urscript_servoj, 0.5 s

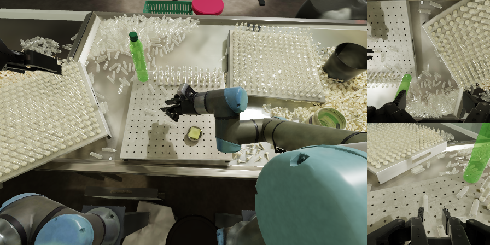R joints 97 -75 133 -179 -45 131, 452 79 132, 28 75 -60, 94 -34 1, 31. L joints 72 -126 112 -105 -83 -15, 380 357 411, 48 -2 -88, 1 100 -2, 88. Camera 86 2 747, 43 1 -90, 3 -100 1
servoj([1.6976, -1.3166, 2.3254, -3.1295, -0.7831, 2.2812]) # right
rq_move(166) # right
servoj([1.2608, -2.1980, 1.9573, -1.8260, -1.4508, -0.2576]) # left
rq_move(0) # left

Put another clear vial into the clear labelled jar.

servoj([1.7965, -1.1758, 2.2717, -3.3353, -0.8179, 2.4300]) # right
rq_move(165) # right
